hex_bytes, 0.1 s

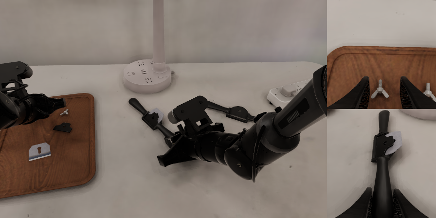R 25 457 443, -51 54 67, 80 0 60, 22. L -305 422 517, -13 58 81, 98 -5 19, 31. Camera 468, 0 64 77, 100 0 0

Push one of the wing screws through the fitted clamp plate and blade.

800800800800800800D0F7E17F9814800800800B37
